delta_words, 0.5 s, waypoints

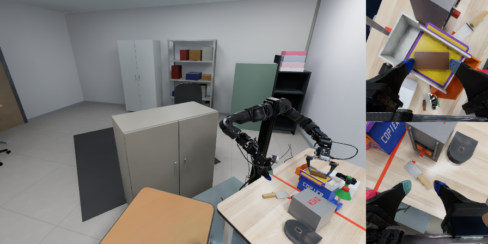R 521 693 820, 54 77 -35, -55 1 -84, 50. L 824 692 851, -32 82 -49, -84 1 55, 80. Camera 843, 0 39 92, 100 0 0

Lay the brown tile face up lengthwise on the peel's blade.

R right 12 up 5 away 12 tipaway 1 ccw 3 tipright 8 open 11 L left 3 up 24 away 1 tipaway 0 close 6
